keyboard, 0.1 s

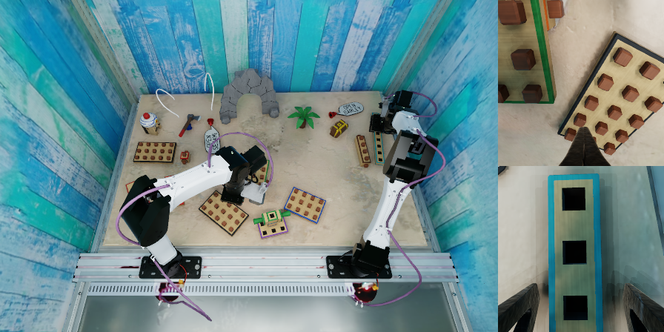R 519 926 707, 8 86 50, 99 0 -16, 56. L -69 847 364, -7 99 7, -21 5 -98, 0. Camera 943, -2 87 49, 100 2 0

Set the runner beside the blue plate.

R> x1
